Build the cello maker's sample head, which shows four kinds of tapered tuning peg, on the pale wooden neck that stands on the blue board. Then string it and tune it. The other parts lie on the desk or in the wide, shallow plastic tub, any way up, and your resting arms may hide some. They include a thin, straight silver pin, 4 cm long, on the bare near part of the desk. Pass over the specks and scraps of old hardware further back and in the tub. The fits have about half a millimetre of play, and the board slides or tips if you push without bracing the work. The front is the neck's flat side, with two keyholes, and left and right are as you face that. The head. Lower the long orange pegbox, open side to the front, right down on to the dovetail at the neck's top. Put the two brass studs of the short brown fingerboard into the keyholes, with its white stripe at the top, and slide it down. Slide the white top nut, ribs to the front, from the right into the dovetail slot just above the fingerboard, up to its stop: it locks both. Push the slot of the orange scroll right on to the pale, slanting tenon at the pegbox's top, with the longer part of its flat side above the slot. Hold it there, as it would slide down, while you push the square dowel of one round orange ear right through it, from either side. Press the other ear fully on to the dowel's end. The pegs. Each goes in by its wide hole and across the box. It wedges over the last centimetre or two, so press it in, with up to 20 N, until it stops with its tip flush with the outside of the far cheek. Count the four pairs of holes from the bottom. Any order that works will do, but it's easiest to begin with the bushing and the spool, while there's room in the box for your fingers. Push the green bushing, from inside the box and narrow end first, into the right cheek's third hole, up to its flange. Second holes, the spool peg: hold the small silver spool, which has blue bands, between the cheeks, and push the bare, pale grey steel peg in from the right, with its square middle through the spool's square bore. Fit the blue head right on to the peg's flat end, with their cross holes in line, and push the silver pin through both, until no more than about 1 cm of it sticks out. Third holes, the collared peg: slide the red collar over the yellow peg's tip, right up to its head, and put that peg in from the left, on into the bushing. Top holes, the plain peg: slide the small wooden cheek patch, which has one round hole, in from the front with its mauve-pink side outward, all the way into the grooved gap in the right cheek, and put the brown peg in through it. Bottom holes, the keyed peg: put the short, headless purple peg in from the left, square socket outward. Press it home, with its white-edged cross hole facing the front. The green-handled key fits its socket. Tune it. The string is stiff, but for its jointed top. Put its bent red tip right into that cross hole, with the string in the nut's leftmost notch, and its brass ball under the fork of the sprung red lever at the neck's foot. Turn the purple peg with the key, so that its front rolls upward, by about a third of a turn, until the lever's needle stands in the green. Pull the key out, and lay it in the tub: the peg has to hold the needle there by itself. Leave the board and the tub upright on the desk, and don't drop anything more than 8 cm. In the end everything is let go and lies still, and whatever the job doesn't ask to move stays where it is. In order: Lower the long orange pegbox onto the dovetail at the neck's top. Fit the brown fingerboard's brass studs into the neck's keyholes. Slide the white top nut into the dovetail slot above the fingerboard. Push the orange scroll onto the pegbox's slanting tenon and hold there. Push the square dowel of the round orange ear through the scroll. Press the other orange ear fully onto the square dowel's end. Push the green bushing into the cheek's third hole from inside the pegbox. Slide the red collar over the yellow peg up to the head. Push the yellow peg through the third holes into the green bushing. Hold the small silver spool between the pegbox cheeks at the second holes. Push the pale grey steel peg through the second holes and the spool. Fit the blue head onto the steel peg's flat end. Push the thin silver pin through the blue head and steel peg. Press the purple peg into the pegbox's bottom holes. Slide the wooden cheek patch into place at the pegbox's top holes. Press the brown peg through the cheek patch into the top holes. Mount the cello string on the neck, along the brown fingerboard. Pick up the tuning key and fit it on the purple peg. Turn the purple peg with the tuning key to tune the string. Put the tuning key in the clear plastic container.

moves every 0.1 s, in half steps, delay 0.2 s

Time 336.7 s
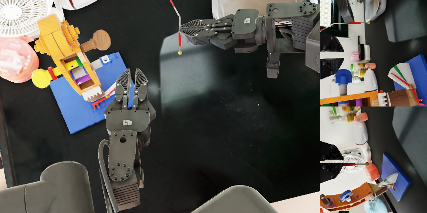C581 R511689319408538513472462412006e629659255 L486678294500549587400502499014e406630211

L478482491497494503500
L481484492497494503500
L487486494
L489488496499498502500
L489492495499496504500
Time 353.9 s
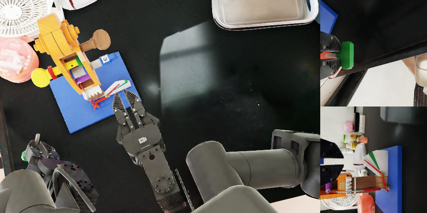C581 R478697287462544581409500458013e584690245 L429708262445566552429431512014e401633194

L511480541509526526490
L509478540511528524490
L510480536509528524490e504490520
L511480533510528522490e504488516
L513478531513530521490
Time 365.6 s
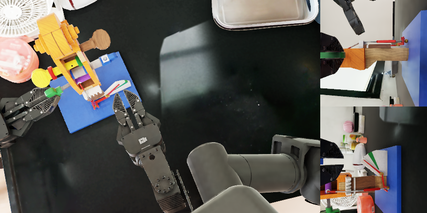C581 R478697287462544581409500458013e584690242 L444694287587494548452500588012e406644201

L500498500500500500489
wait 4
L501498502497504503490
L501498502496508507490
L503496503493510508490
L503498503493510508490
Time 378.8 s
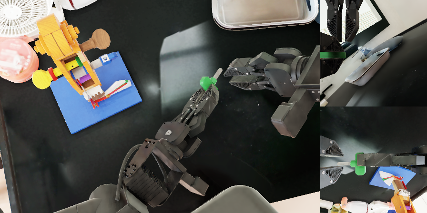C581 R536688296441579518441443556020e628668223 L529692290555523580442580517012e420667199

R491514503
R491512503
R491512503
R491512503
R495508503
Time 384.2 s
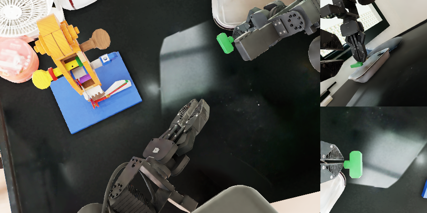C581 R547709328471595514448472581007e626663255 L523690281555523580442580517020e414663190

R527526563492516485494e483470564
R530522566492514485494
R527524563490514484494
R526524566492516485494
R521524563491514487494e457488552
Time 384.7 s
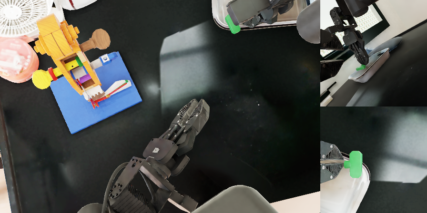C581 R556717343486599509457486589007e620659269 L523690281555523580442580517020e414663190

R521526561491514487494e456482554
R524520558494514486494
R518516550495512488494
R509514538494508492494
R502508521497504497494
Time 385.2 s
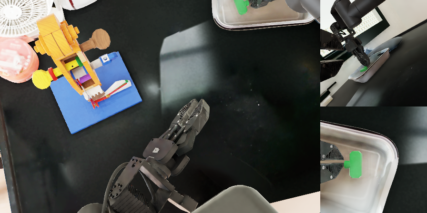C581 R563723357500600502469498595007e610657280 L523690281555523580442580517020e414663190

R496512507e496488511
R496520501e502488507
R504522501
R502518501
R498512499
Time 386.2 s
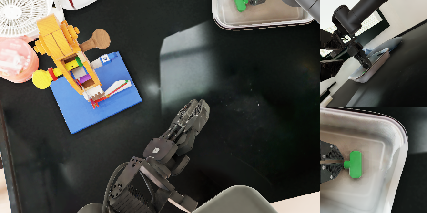C581 R564731361502600500472500596007e605656284 L523690281555523580442580517020e414663190

R502504501
hold
R501504498
R501504498
R501504498
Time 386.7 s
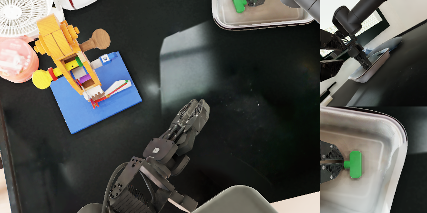C581 R563732361502600500471500596007e605655285 L523690281555523580442580517020e414663190

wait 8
R501504498500500500518
R501504498500500500518
R501502498498500499515
R499498502500500500506
hold
hold
hold
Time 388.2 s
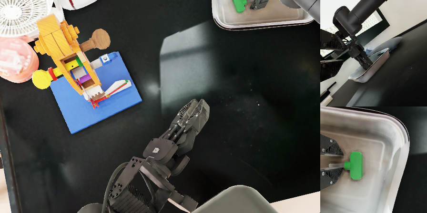C581 R564732361502600500471501596023e605654285 L523690281555523580442580517020e414663190

hold
R498470499
R498440499
R500422506
R500420506
R500420506
R500420506e517456513
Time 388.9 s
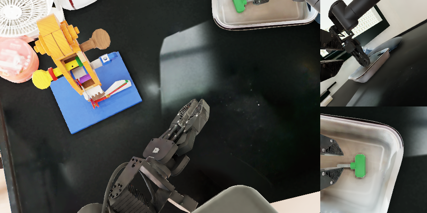C581 R564720360502600499471501596023e608651286 L523690281555523580442580517020e414663190

R500450506e512466510
R503480505
hold
hold
hold
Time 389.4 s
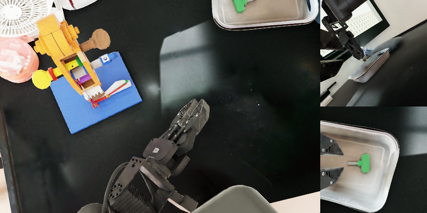C581 R563710361502600500471500596023e610645287 L523690281555523580442580517020e414663190

hold
hold
hold
hold
hold
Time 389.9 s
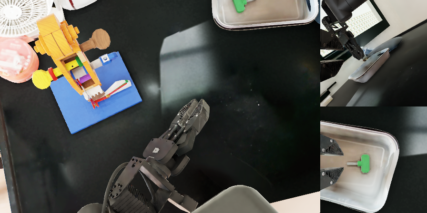C581 R563710361502600500471500596023e610645287 L523690281555523580442580517020e414663190

hold
hold
hold
hold
hold
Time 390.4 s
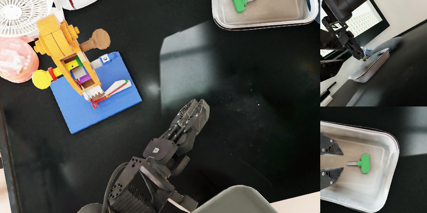C581 R563710361502600500471500596023e610645287 L523690281555523580442580517020e414663190

hold
hold
hold
hold
hold
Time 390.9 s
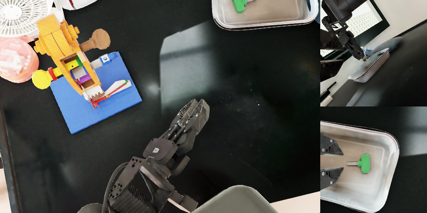C581 R563710361502600500471500596023e610645287 L523690281555523580442580517020e414663190

done
